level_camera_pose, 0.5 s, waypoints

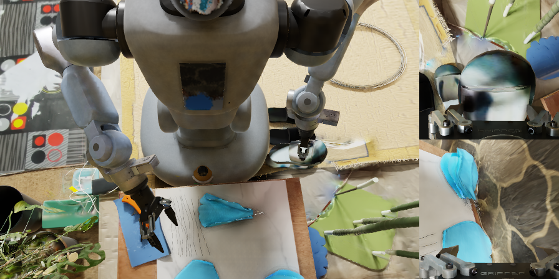R -99 860 -9, 46 51 -72, -24 -71 -66, 103. L 361 1059 299, 24 94 -24, -33 -16 -93, 85. Camera 1441, 1 95 31, 100 -1 0
R475715248546551428476429434103 L590765325524594476467484407085

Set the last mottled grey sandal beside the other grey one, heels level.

L607799318514599494490496401045
